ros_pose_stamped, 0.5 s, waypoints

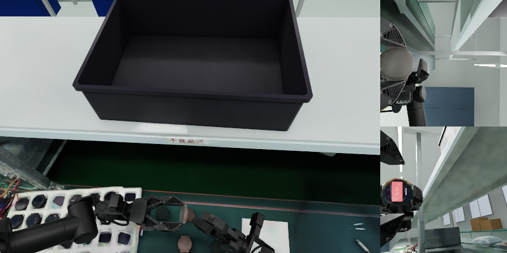R 306 -102 227, 43 85 31, 0 35 -94, 78. L 306 -53 246, 0 -100 8, -100 0 0, 56. Camera 144 -139 1017, 53 9 -84, 8 -99 -6
right_pose: {position: {x: 0.3057, y: -0.1018, z: 0.2270}, orientation: {x: -0.558, y: 0.181, z: -0.126, w: 0.800}}
right_gripper: {position: 0.0780}
left_pose: {position: {x: 0.3056, y: -0.0527, z: 0.2458}, orientation: {x: 0.478, y: -0.480, z: 0.521, w: 0.520}}
left_gripper: {position: 0.0560}

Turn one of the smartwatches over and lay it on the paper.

right_pose: {position: {x: 0.3063, y: -0.0647, z: 0.2401}, orientation: {x: -0.559, y: 0.180, z: -0.126, w: 0.800}}
right_gripper: {position: 0.0768}
left_pose: {position: {x: 0.3057, y: -0.0527, z: 0.2459}, orientation: {x: 0.478, y: -0.480, z: 0.520, w: 0.520}}
left_gripper: {position: 0.0147}
